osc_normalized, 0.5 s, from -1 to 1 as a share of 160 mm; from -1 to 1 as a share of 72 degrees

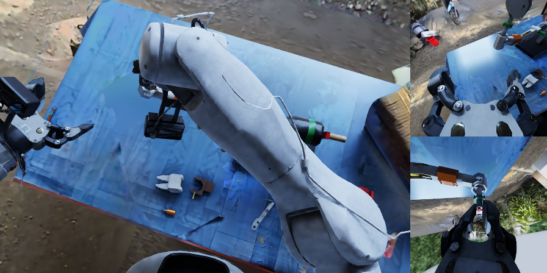R 531 142 272, 31 36 -88, -18 93 32, 13. L 452 306 238, 84 -44 -32, -50 -86 -13, 120. Camera 232 -15 857, 30 5 -95, 17 -98 0

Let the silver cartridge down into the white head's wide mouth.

[0.007, 0.027, -0.075, 0.000, 0.000, 0.000, 1.00, 0.000, 0.000, 0.000, 0.000, 0.000, 0.000, -1.00]
